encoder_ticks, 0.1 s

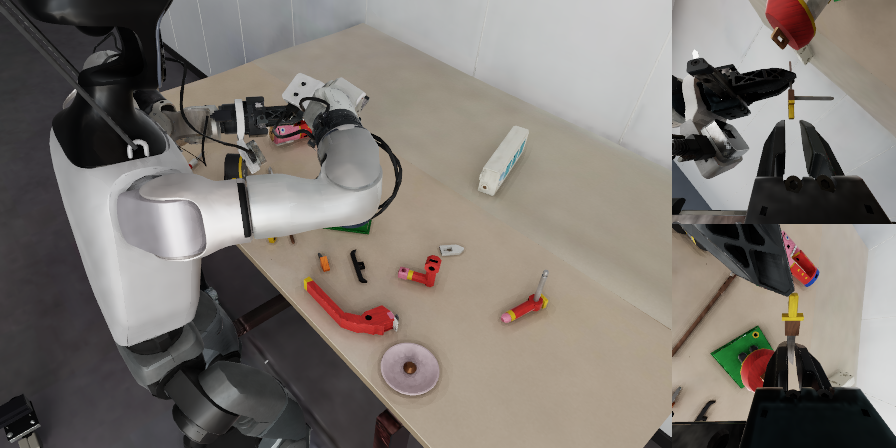R joints -91 -40 66 -2 25 38 38, 342 58 145, 36 53 -77, 82 21 53, 8. L joints -40 80 -78 -46 96 49 -30, 300 104 175, 93 -37 -6, 25 74 -62, 16. Camera -66 -547 624, 40 61 -69, 83 -56 0
1016,1598,2803,2021,2338,2484,2483,8,1593,2953,1161,1523,3144,2602,1701,16

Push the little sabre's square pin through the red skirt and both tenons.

1016,1598,2803,2021,2338,2485,2483,0,1616,2971,1153,1504,3167,2615,1704,17
